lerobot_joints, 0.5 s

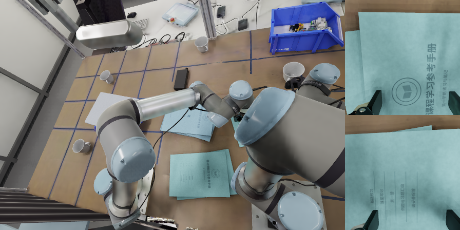R joints 61 -81 132 -136 -83 -39, 418 -412 21, -3 15 -99, 18 -97 -15, 88. L joints -136 -129 -88 -45 85 -56, 388 -251 23, 3 -16 -99, 17 -97 16, 87. Camera 4 -215 927, 39 37 -84, 15 -93 -34
{"right_j1.pos": 61.4, "right_j2.pos": -81.2, "right_j3.pos": 131.9, "right_j4.pos": -135.5, "right_j5.pos": -82.8, "right_j6.pos": -39.2, "right_grip.pos": 100, "left_j1.pos": -135.8, "left_j2.pos": -129.1, "left_j3.pos": -88.4, "left_j4.pos": -44.9, "left_j5.pos": 85.3, "left_j6.pos": -56.3, "left_grip.pos": 100}

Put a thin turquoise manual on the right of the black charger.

{"right_j1.pos": 61.3, "right_j2.pos": -80.7, "right_j3.pos": 132.1, "right_j4.pos": -136.3, "right_j5.pos": -82.9, "right_j6.pos": -39.3, "right_grip.pos": 100, "left_j1.pos": -135.8, "left_j2.pos": -129.4, "left_j3.pos": -88.5, "left_j4.pos": -44.5, "left_j5.pos": 85.3, "left_j6.pos": -56.4, "left_grip.pos": 100}
